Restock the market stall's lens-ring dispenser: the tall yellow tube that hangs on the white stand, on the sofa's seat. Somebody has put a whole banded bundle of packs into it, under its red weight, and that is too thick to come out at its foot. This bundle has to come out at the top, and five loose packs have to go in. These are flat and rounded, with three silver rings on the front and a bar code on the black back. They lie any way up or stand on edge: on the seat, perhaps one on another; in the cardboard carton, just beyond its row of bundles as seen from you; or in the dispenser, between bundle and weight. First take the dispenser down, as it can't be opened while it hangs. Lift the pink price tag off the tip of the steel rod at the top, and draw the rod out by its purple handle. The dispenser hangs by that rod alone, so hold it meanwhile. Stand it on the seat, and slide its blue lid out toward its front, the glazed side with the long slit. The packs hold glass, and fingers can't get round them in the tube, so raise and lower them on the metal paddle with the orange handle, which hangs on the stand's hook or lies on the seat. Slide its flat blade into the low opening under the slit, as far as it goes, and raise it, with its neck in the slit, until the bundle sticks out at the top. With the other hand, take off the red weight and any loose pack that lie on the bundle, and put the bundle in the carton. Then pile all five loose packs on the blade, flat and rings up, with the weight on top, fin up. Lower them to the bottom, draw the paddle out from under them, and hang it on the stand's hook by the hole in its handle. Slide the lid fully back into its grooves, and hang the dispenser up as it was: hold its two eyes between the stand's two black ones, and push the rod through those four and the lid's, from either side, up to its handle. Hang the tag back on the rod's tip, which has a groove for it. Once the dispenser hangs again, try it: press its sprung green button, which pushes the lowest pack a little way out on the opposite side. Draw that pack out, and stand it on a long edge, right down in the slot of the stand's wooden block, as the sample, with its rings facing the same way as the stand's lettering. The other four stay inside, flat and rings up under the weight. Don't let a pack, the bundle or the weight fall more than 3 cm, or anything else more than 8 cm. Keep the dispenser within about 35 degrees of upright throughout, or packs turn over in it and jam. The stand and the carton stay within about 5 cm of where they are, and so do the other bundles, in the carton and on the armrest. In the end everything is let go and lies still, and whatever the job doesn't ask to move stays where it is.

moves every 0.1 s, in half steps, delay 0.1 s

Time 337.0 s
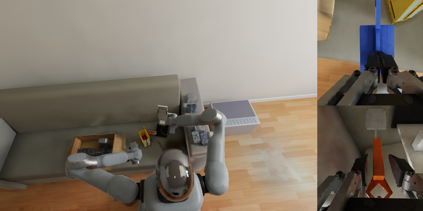C556 R529842424508589545402500517036e586714365 L450845356492594533597501523006e380735303

R439464431481520537500e563502486
R421454448478528551500e576518481
R409456450473534559500
R407456455473536559500
R408456457473536559500
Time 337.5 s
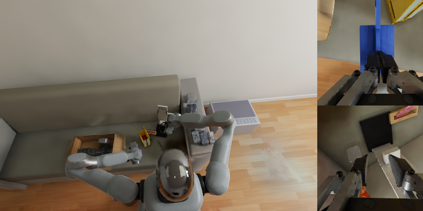C556 R509832409475593526419465547036e600718361 L450845356492594533597501523006e380735303

R415456448471536560500
R424456444470538558500
R437456431471540555500
R445454420471540555500
R459458406470542553500
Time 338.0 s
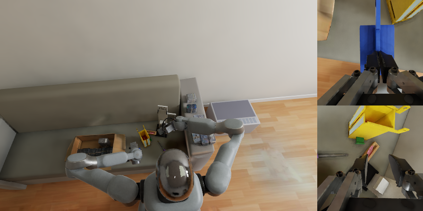C556 R490821394437575520467451581036e616733351 L450845356492594533597501523006e380735303

R468460401470544551500
R472484410475548549500
R475504426482550549500
R479534437485552548540
R482550456491556546540
